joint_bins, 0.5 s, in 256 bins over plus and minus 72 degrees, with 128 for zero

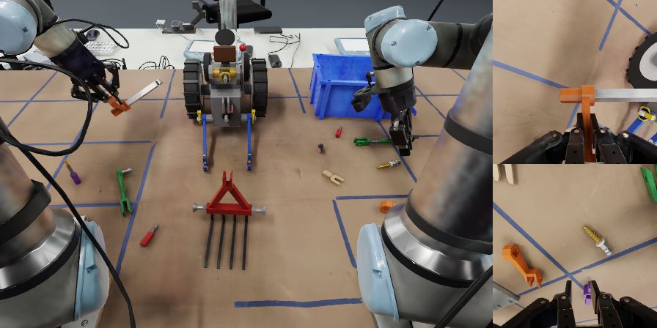R joints 78 -81 121 -114 -115 -64, 387 -432 95, -34 -34 -87, 81 -58 -9, 27. L joints -71 -97 -117 -54 67 -6, 537 300 153, 17 -36 -92, 38 -84 39, 11. Camera -127 -1 562, 71 -5 -70, -5 -100 1

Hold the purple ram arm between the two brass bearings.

128 136 128 128 116 136 77 101 125 104 210 158 127 0
